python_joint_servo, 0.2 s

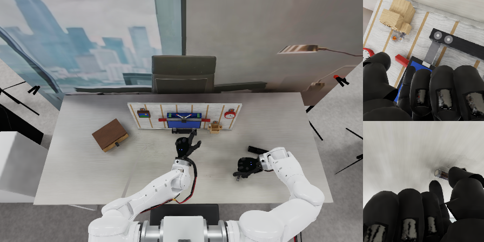R joints -53 -34 12 -53 -113 -44 -83, 292 -312 17, -46 19 -87, -38 -93 0, 18, tips -15 -134 191, -6 -157 189, -19 -118 105, -9 -115 98, 5 -116 88. L joints -106 74 156 -82 25 31 46, 468 -81 141, 46 -83 -30, 89 43 17, 32, tips -22 135 201, -15 169 194, -13 122 113, 1 121 103, 13 122 91. Camera 22 -5 1233, 45 1 -89, -2 -100 -2
right.servo_j([-0.926, -0.592, 0.213, -0.919, -1.976, -0.762, -1.440])
right.gripper.move(0.018)
right.move_thumb(-0.015, -0.134, 0.191)
right.move_index(-0.006, -0.157, 0.189)
right.move_middle(-0.019, -0.118, 0.105)
right.move_ring(-0.009, -0.115, 0.098)
right.move_little(0.005, -0.116, 0.088)
left.servo_j([-1.846, 1.300, 2.720, -1.428, 0.444, 0.541, 0.810])
left.gripper.move(0.032)
left.move_thumb(-0.022, 0.135, 0.201)
left.move_index(-0.015, 0.169, 0.194)
left.move_middle(-0.013, 0.122, 0.113)
left.move_ring(0.001, 0.121, 0.103)
left.move_little(0.013, 0.122, 0.091)

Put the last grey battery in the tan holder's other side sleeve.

right.servo_j([-0.902, -0.606, 0.153, -0.895, -1.941, -0.740, -1.442])
right.gripper.move(0.020)
right.move_thumb(-0.014, -0.135, 0.190)
left.gripper.move(0.033)
left.move_thumb(-0.021, 0.135, 0.201)
left.move_index(-0.015, 0.169, 0.193)
left.move_little(0.013, 0.122, 0.090)
